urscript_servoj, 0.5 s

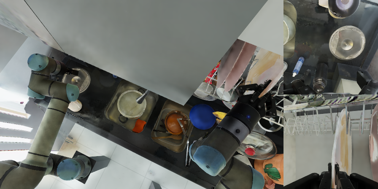R joints 84 -94 72 -157 -102 1, 606 -294 824, 95 -31 -3, 31 95 0, 6. L joints 103 -94 98 -112 -91 1, 493 553 336, 29 6 -96, -21 98 0, 87. Camera 261 -32 1358, 27 13 -95, 43 -90 0
servoj([1.4617, -1.6396, 1.2651, -2.7435, -1.7872, 0.0131]) # right
rq_move(237) # right
servoj([1.7917, -1.6401, 1.7109, -1.9479, -1.5826, 0.0225]) # left
rq_move(1) # left

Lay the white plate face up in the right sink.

servoj([1.4446, -1.6235, 1.3743, -3.1540, -1.7729, 0.0549]) # right
rq_move(255) # right
